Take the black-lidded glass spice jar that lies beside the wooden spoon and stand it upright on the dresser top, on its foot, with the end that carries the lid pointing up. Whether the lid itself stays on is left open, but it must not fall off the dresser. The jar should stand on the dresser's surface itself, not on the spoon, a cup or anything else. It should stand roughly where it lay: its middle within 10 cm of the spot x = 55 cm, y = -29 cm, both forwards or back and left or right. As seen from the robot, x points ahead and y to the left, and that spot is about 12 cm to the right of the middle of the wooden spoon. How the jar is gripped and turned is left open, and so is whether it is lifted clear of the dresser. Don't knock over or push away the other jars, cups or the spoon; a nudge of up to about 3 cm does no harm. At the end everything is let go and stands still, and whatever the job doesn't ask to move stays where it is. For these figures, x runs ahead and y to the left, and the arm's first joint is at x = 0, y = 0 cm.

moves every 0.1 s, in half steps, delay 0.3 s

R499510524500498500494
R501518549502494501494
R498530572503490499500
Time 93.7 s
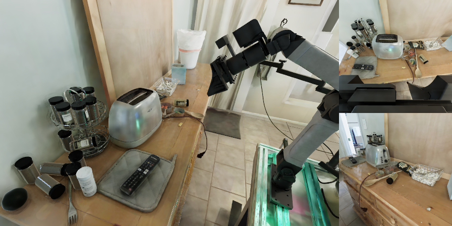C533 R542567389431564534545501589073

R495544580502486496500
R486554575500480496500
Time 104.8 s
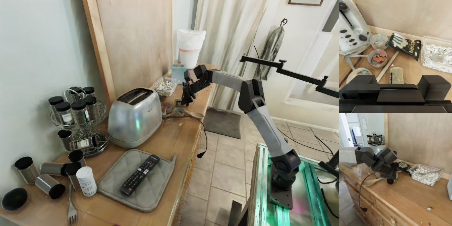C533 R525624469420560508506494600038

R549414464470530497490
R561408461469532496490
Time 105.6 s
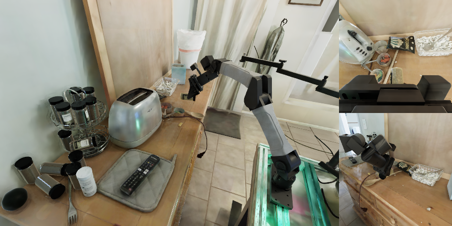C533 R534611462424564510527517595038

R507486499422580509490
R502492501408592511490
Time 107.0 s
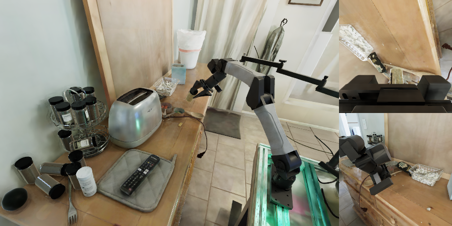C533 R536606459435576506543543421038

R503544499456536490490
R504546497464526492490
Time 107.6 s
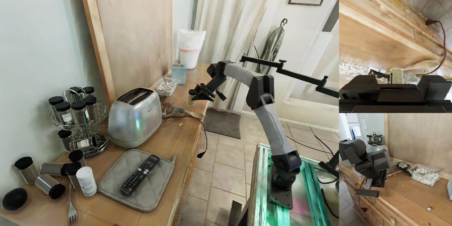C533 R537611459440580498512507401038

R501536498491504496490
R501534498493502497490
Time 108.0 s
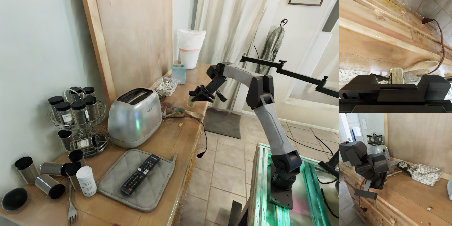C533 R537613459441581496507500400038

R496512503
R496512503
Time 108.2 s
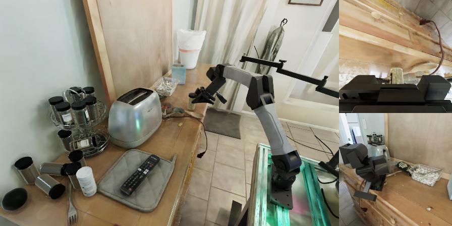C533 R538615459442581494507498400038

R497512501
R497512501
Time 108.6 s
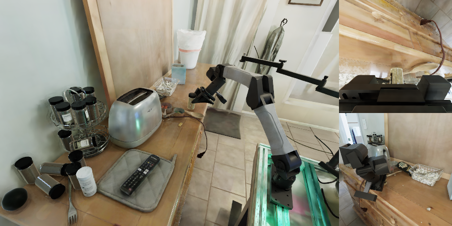C533 R538615459442581495507499400038

R498506499
R498504499
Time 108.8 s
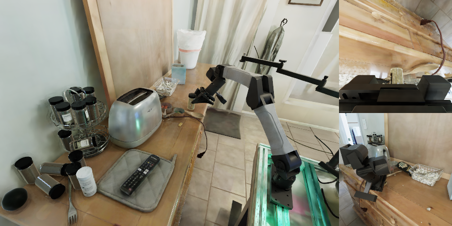C533 R538616459442581495507498400038

R498504499
R498504499
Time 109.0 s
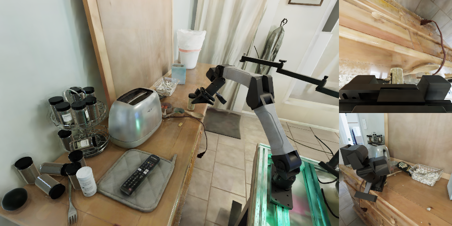C533 R538616459442581495506498400038

R500504500
hold
R500504500
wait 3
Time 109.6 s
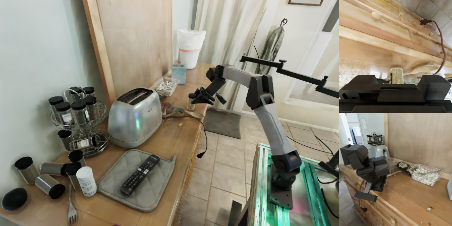C533 R538616459442581495507498400038

hold
hold
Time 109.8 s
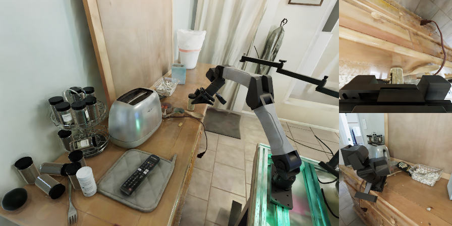C533 R538617459442581495507498400038

R500498500500500500537
R500498500500500500537
R500498500500500500535
R500498500500500500514
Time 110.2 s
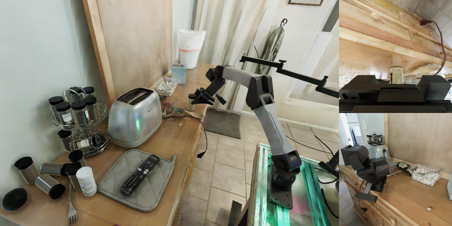C533 R537617459442581494507498400038

hold
hold
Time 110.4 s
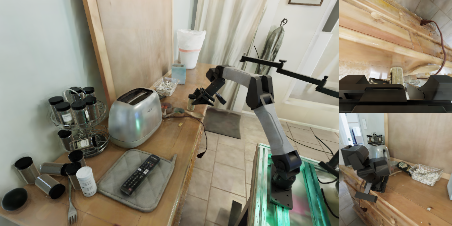C533 R537617459442581494507498400067

hold
hold
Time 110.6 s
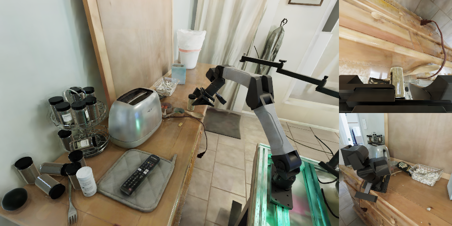C533 R537617459442581495507498400074

hold
R516486499500500500500
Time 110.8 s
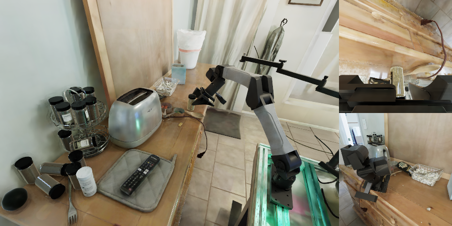C533 R537617459442581495507498400073

R533472500502500501500
R556450503505500503500
R577428506508500506500
R584412505512500508500
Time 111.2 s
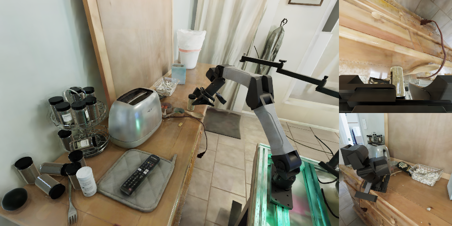C533 R538616459442581494507498400073

R577400502515498510500
R547414489514496509500
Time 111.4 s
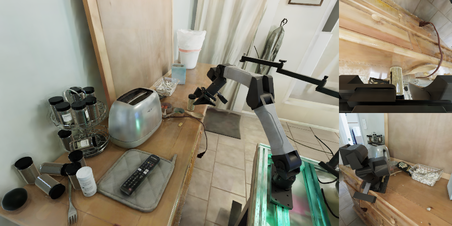C533 R541616459443582494507497400073

R521432484510494507500
R503452479506494505500
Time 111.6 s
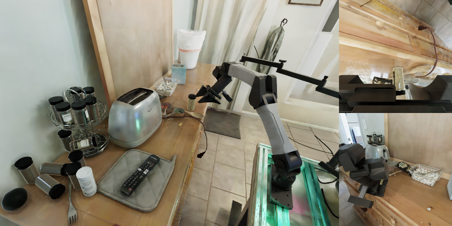C533 R548612462442581496504498400073

R500462482506494505500
R498468486505496504500
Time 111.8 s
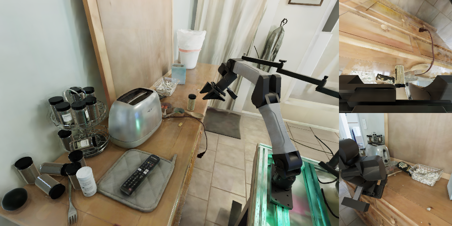C533 R552608463441581499504501400073

R500468487505496504500
R499470488505498504500
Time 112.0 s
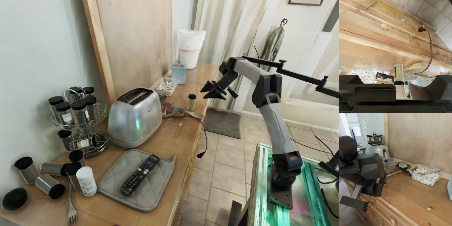C533 R553607462441581498505501400073

R500472491505498504500
R500482496
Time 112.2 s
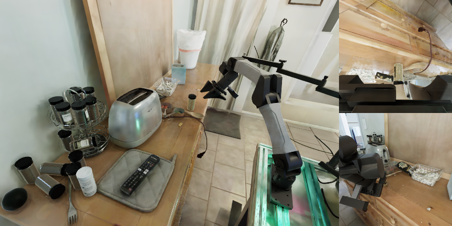C533 R553606462441580498505501400073

hold
R501512503
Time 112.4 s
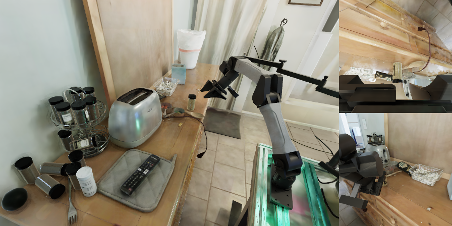C533 R553604461440580498506503400073

R501514503
R501514503
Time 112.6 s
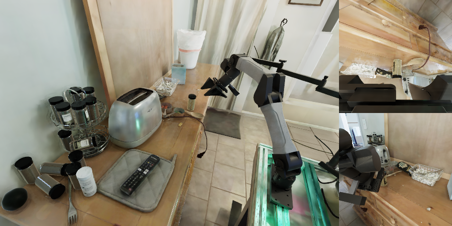C533 R552601460439579500507505400073

R501514503
R501514503
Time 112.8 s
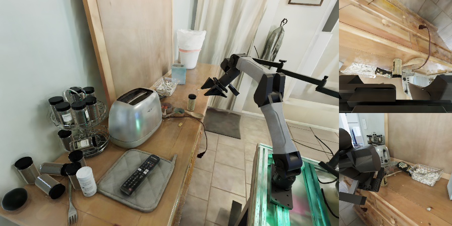C533 R552601460439579500507505400073

R501514503
R501512503
R501512503
R501510503
R501510503
R501508503
R501506503
hold
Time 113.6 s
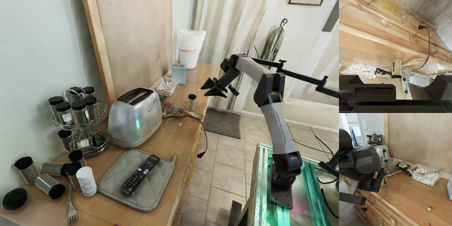C533 R552601460439579499507504400073

hold
hold
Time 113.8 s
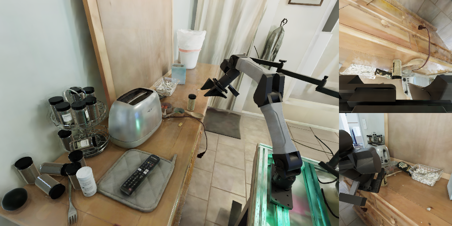C533 R552602460439579499507504400073

hold
hold
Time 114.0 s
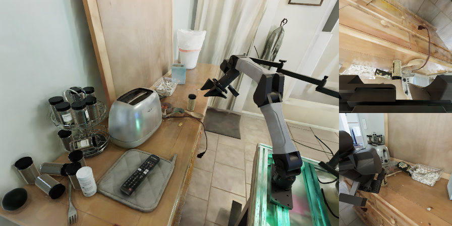C533 R552602460439579499507503400073

hold
hold
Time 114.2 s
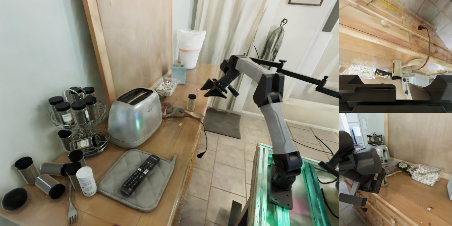C533 R552602460439579499507503400073

hold
hold
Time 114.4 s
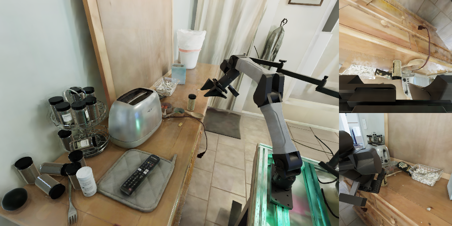C533 R552602460439579499507503400073

hold
hold
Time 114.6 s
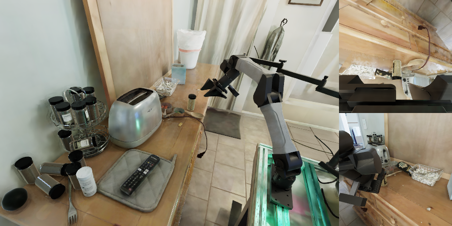C533 R552602460439579499507503400073

hold
hold
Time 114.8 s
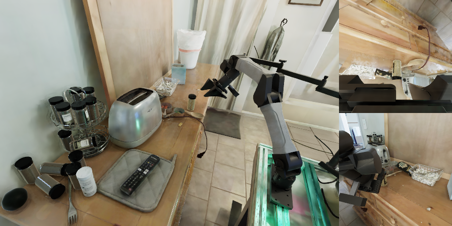C533 R552602460439579499507503400073

hold
hold
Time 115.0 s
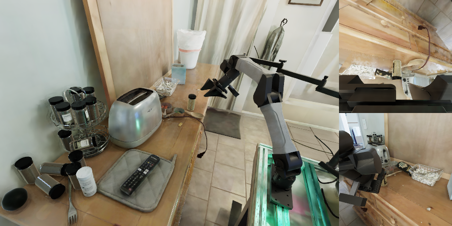C533 R552602460439579499507503400073

done
